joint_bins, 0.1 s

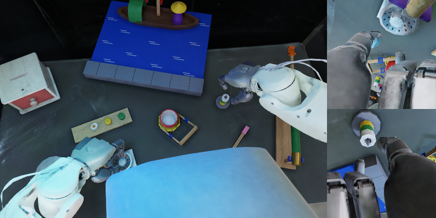R joints 66 -57 12 96 -115 25 -8, 477 -212 87, 0 0 -100, -98 -19 0, 34, tips -44 -74 199, -40 -115 198, -20 -77 98, -1 -80 91, 17 -86 81. L joints -15 -62 81 133 -128 29 -11, 294 169 95, -3 -21 -98, 99 -15 0, 34, tips -47 77 197, -46 118 197, -20 75 101, 0 78 94, 18 84 83. Camera 173 44 791, 36 -4 -93, -11 -99 0

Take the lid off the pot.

128 128 128 128 128 128 128 98 128 128 128 128 128 128 128 128 128 128 128 128 128 128 128 129 126 128 129 130 128 127 102 128 128 128 128 128 128 128 128 128 128 128 128 128 128 128
